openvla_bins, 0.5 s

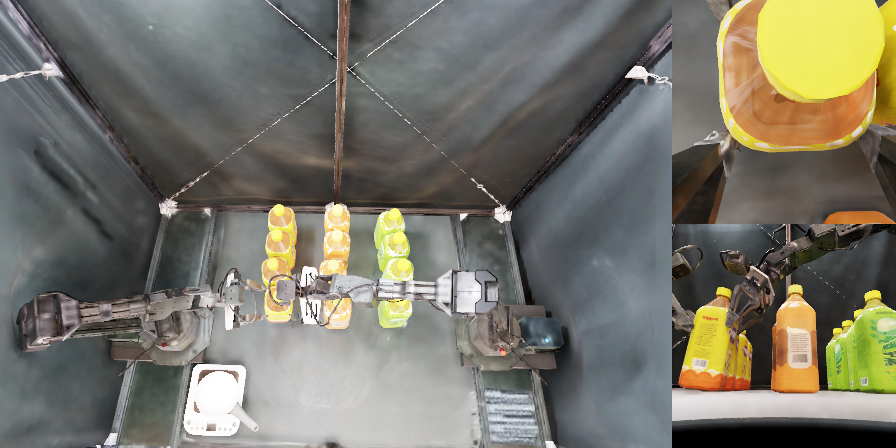R -128 220 1125, -61 31 73, -2 -93 37, 68. L -205 227 1131, 85 16 51, -6 -92 38, 67. Camera 1251, 2 -43 -90

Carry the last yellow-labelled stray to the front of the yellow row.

130 129 129 127 128 129 255 126 128 128 130 128 129 255
